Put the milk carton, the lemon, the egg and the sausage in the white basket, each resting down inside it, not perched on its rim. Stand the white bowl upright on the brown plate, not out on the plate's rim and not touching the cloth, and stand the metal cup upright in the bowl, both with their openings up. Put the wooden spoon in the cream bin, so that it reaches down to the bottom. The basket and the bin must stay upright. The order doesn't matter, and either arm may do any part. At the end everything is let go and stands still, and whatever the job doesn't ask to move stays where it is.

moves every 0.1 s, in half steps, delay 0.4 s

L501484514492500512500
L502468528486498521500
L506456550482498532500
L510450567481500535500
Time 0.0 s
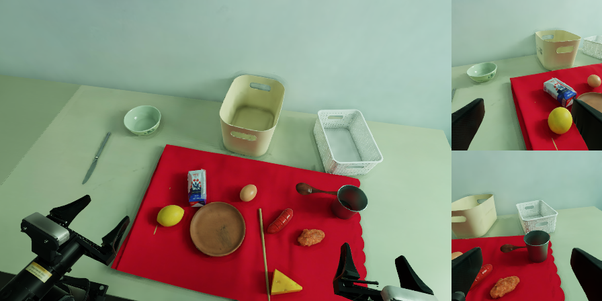C552 R575626285517517597597512481100 L440628309542522588590505456100

L515462581479500537500
L514472587477502537500
L512488589475502538500
L508500588473504538500
L504510587471504539493
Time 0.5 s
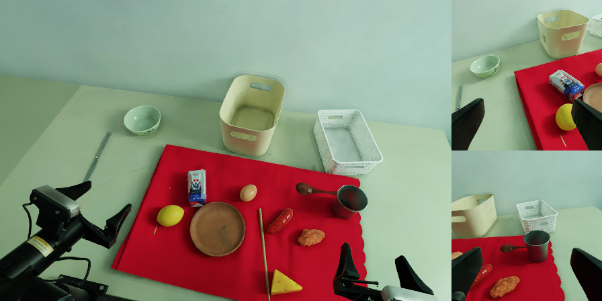C552 R575626285517517597597512481100 L441624316536540584588515455100

L500514588471504537493
L498516586470504535486
L496518587470502535489
L496520587474502532484
L494518587475502528489
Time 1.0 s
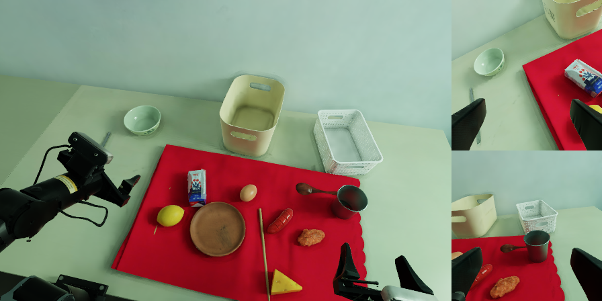C552 R575626285517517597597512481100 L443622335523565572580530448094

L495522585478502523485
L495526583480502523489
L494532581480502521484
L494536581482502520489
L494542579481502518483
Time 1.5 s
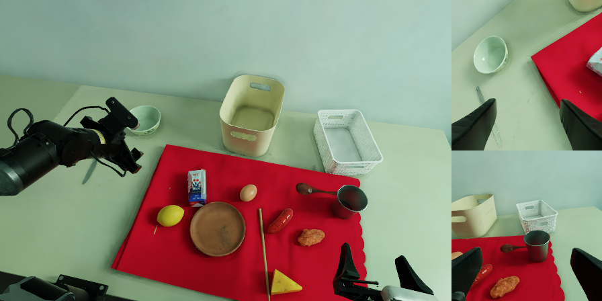C552 R575626285517517597597512481100 L443626353509581558571535440067

L494546579483502518487
L491546573483502516494
L490550570483504516500
L490554568485504515500
L491540545490502510500
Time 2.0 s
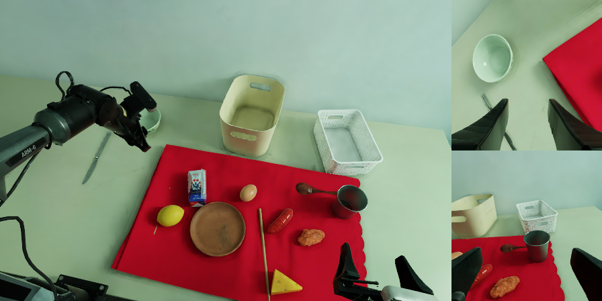C552 R575626285517517597597512481100 L444633369499588547565536433040

L489538537490504510500
L489536535490504510500
L489538537490506510500
L491530524493504508500
L490526520495504505500
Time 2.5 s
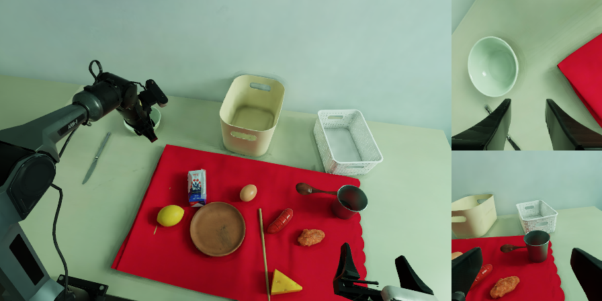C552 R575626285517517597597512481100 L443643381493592539560536428039

L490522520497504505500
L490520520497504505500
L492520518497502505500
L493518516
L493518514497502505500
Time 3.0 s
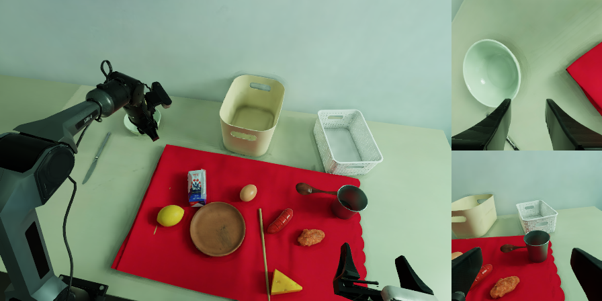C552 R575626285517517597597512481100 L442649386490593536555535424039

L491518514
L491516514496502503500
L492512510
L493508506
L495504503
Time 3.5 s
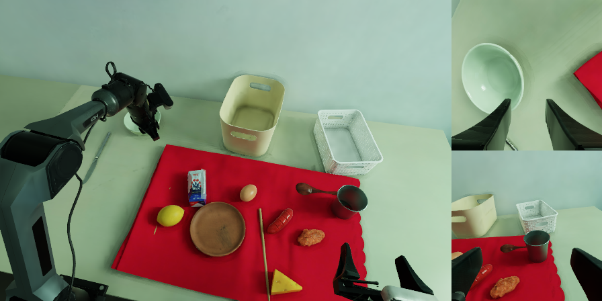C552 R575626285517517597597512481100 L442652389489593535553535423039

L495504503
L495504503
L496506501
L496504501
hold
hold
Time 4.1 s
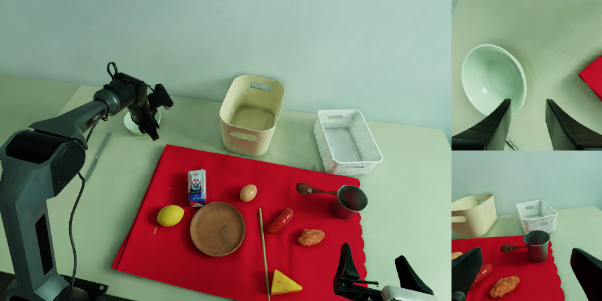C552 R575626285517517597597512481100 L441653390489593535552536422039

hold
hold
hold
L498520511497500505500
L494534522493500508500
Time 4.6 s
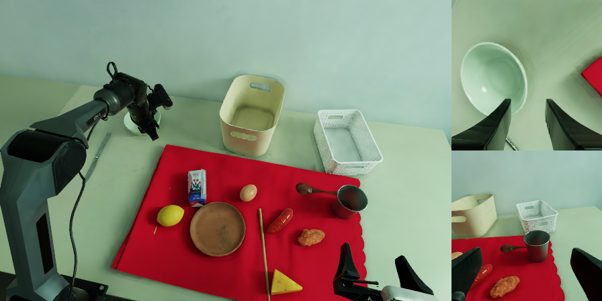C552 R575626285517517597597512481100 L441653390488593534552535422039

L494536520491500508500
L493536514495500505500
L492530510
L492524512
L495520513
L497516515
L497514515
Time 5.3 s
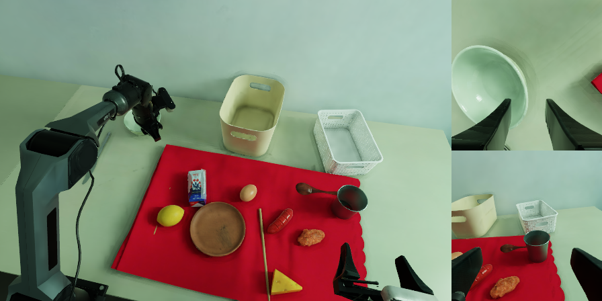C552 R575626285517517597597512481100 L440660393485594529551533421039

L497512515
L499510513
L499506513
L498506511
L500502510502500502461
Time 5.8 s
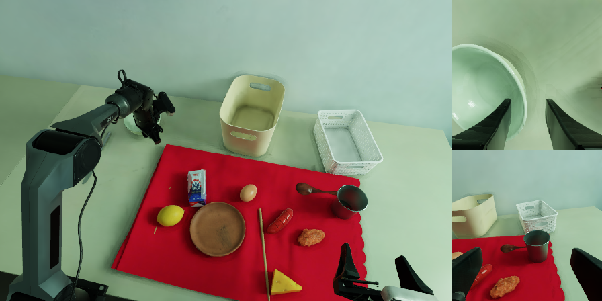C552 R575626285517517597597512481100 L439665394485595529551532421039

L500500508502500502461
L499498506502500502476
hold
hold
hold
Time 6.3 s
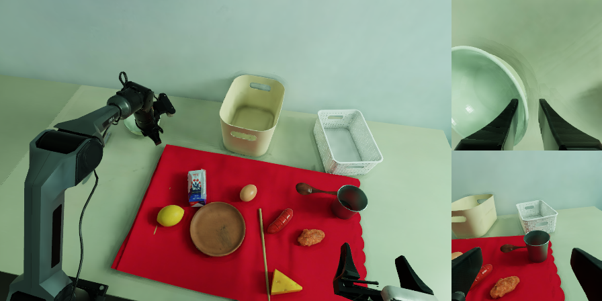C552 R575626285517517597597512481100 L439666396485594530551533421005

hold
hold
hold
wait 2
L504486491
L511468485
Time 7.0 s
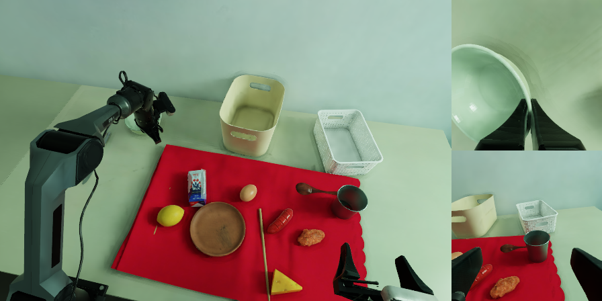C552 R575626285517517597597512481100 L438666396485594530551534421005

L528458468
L546446456
L560444447504502497496
L566448443505504495496
L563456440503504495496
L561462440
L559464441505502497496
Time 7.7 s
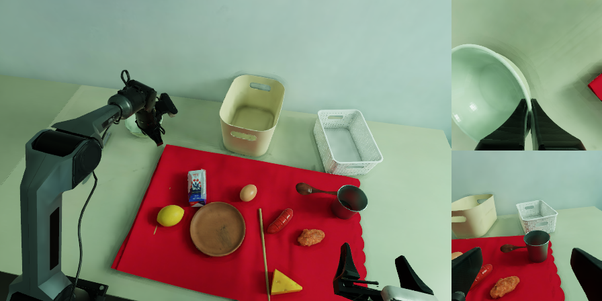C552 R575626285517517597597512481100 L443661389484595528552532421005

L558464437505502497496
L556464435505502497496
L556466435507502496496
L552468436507502496496
L552468434507502494496
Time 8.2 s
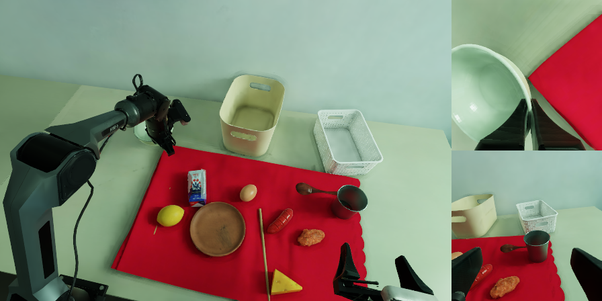C552 R575626285517517597597512481100 L455657375485595527551531420005

L552468434505504495496
L551468432505504495496
L551468432505504495496
L551466430505502497496
L551466430
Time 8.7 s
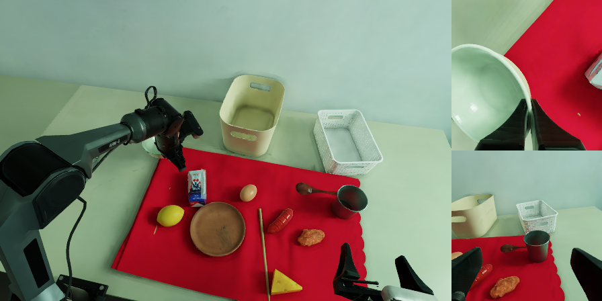C552 R575626285517517597597512481100 L464653360485595528550531420005

L551466430504502497496
L549466431
L549466433504502497496
L551468432
L553470432505502497496
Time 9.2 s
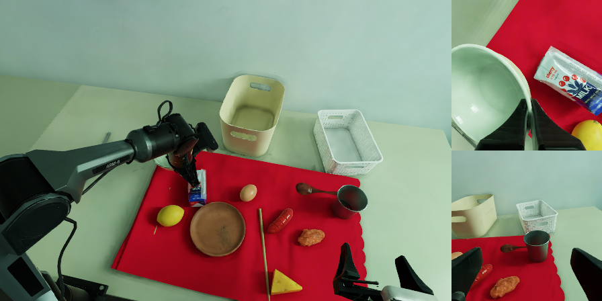C552 R575626285517517597597512481100 L475649346488594530549532419005

L553472432505502497496
L555474431505502495496
L555478431505502495496
L553484432505502495496
L553488432507502494496
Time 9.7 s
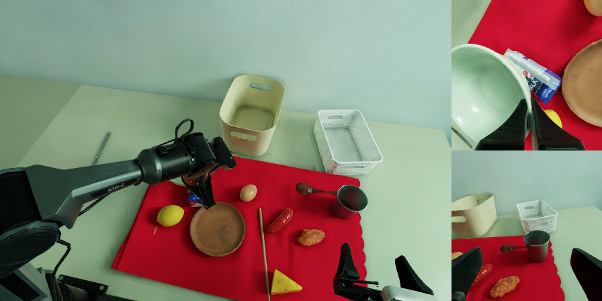C552 R575626285517517597597512481100 L486646331488594531548533419005

L549498431505502497496
L547508429
L541522432502502500496
L539532433502502502496
L530542447501502506496
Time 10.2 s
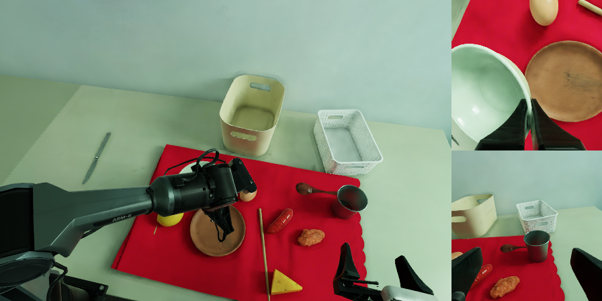C552 R575626285517517597597512481100 L496645317490593534547535419005

L522544461499502506496
L517540472499502504496
L515522485
L514520489500502500496
L512520491
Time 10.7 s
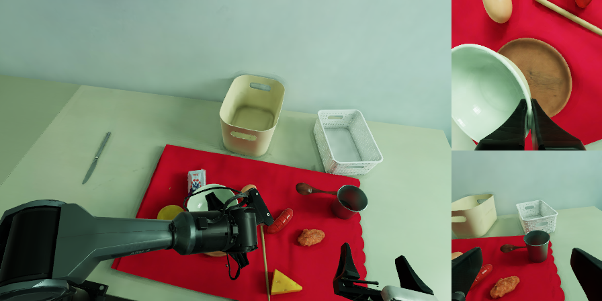C552 R575626285517517597597512481100 L502652304487593535546536419005

L511520492
L509518492
L507516494500502500496
L505516495
L505516495
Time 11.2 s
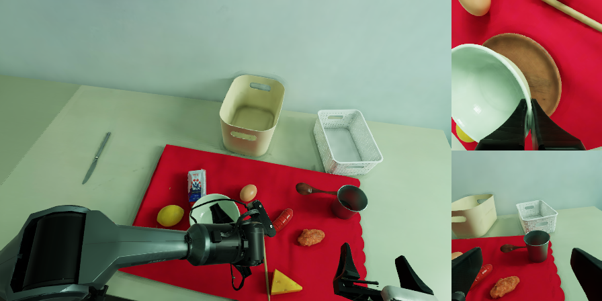C552 R575626285517517597597512481100 L503659301485593534545537419005

L507514492
L507510494
L505508495
L503506495
L503506495
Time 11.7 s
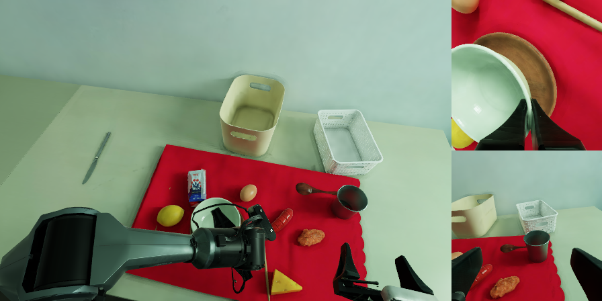C552 R575626285517517597597512481100 L503662301484593534545537419005

L503506495
L503506495
L503506495
L501506496
L501504496
L501504496
L502504498
L502504498
R502502508484500499500 L502504498498500500522
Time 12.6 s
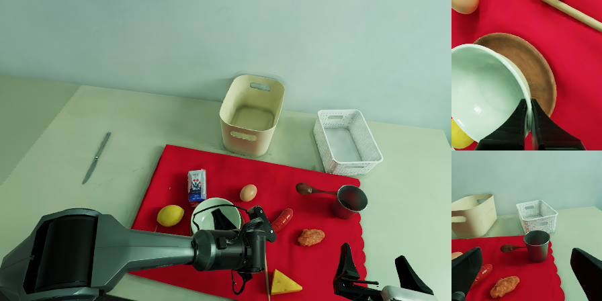C552 R575626285517517597597512481100 L503663301484592535544538419005

R503504516467500499500 L502502498498500500522
R506504521456498497500 L500500498498500502515
R508502527452498496500 L498490502
R509508533453498498500 L497470496502498498500
R512510536451498498500 L500450488503498495500
R513512544451496498500 L494426483504498489500
R516514550451496498500 L488410482505498485500
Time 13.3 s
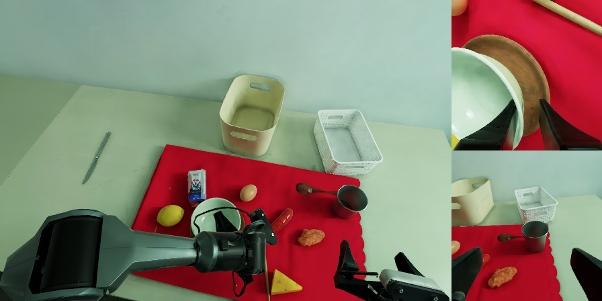C552 R575627287517537591598507480100 L504665300485593533543537417025

R519520559451494498500 L470410494505494483500
R520524565451490498500 L455418507503490483500
R521528571451490500500 L439432519503486483500
R523532573451490502500 L432442528501482485500
R523536573452490504500 L427452534501480485500
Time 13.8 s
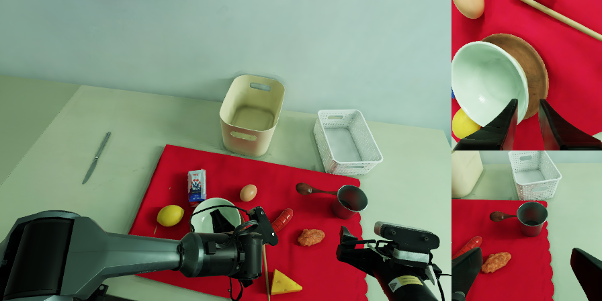C552 R578630296515567573598500480100 L503653297491593535545535418025

R523540571452490506500 L425456534501480484500
R522544567453490508500 L423462530499478484500
R522544565453488508500 L425466530499478484500
R521550561453486508500 L422472528501478484514
R520556557453484508500 L420474527501478484514
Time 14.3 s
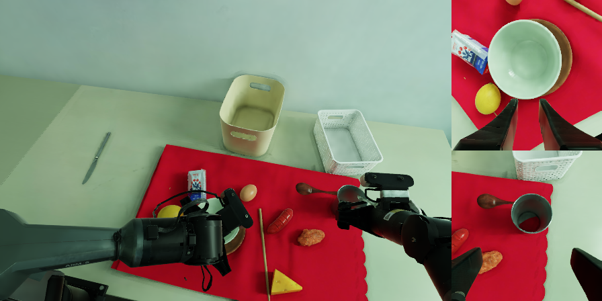C552 R583637310510587549599496487100 L491643300496593535554532422025

R513540534467490507500 L419478523503478483516
R505522513482494504500 L419478521503476483510
R502506502492498502500 L418480519503476483514
R500502500 L418482519503474483509
L418482517504472481514
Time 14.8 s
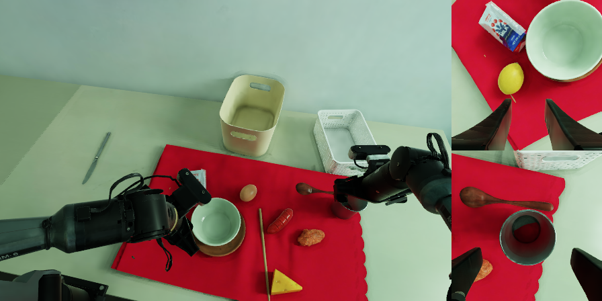C552 R587647324502599517600498498100 L472637306500594534570525433043

L417482515506472480510
L417478515508470480514
L417476515510468481510
L419474515512464481514
L419472515514464481510
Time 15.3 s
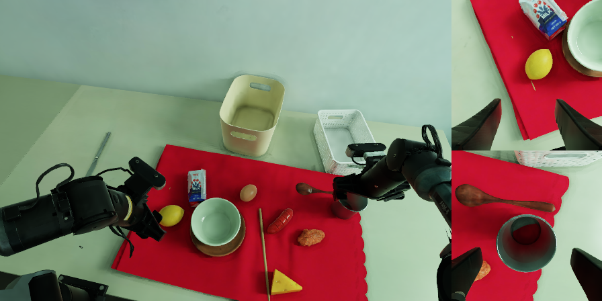C552 R588648325502599515600499498100 L456635309503593536582518446064

L420470517519462482514
L420468519521462483510
L419468523521460485509
L419468525523460485505
L421470525526460488500
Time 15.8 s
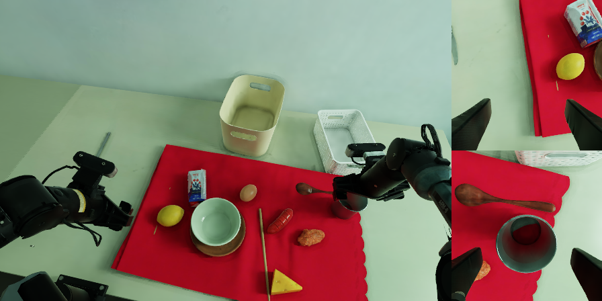C552 R588648325502599514600499498100 L437630312504590544596509472090

L421472525527460492500
L419474525527460494500
L415476524526462497500
L444480516520476498500
L449480513519480502500
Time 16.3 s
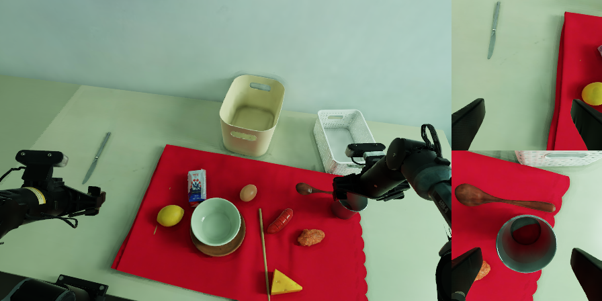C552 R588648325502599514600499498100 L420626316496582557600503502099

L451482510517478503500
L447482509517476503500
L462484506515484501500
L468484503513488503500
L470486502511488504500
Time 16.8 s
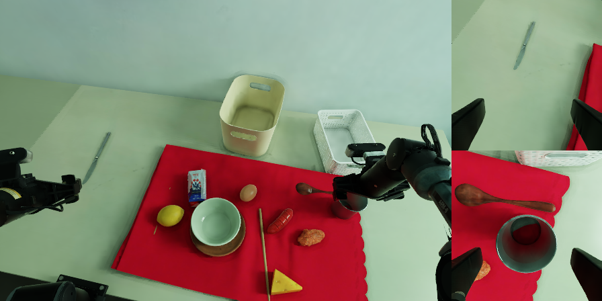C552 R588648325502599514600499498100 L407623319485575564597500523099

L470486502511488504500
L474486501511490504500
L476486501509490504500
L478486501509492502500
L478486501509492502500
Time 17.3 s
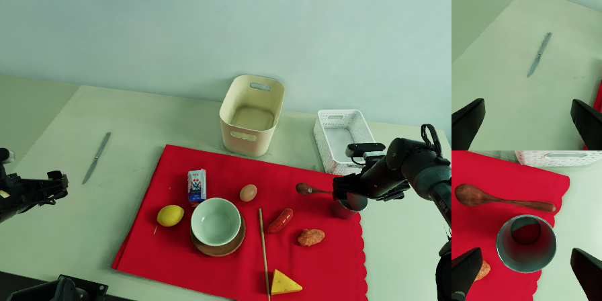C552 R588648325502599514600499498100 L400622320477572566594499533099

L478486501509492504500
L486486503509494502500
L490488502507496503500
L492488502505496503500
L494488501505498503500
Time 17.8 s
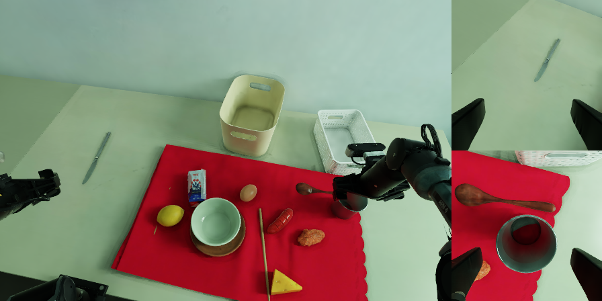C552 R588648325502599514600499498100 L397622319473570567593499538099

L494488501506496501500
L496488501507498503500
L496490501
L498494500
hold
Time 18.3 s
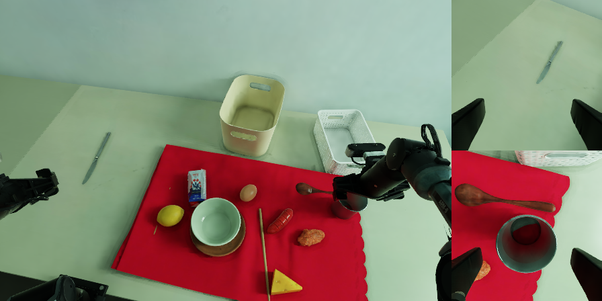C552 R588648325502599514600499498100 L396622320472569567592499539099

hold
hold
hold
R501522504494498501500
R502544510488498502500
